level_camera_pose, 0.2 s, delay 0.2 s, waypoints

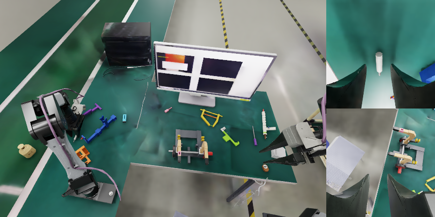R 287 487 203, -85 53 -2, -13 -17 98, 27. L -466 850 476, 0 100 1, 99 0 -11, 37. Camera 869, 0 79 61, 100 0 0
R572622301415553498487483598027 L383712369500600501599500489037

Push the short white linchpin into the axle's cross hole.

R572622301415553499488483598026 L384713368501600500599499489036
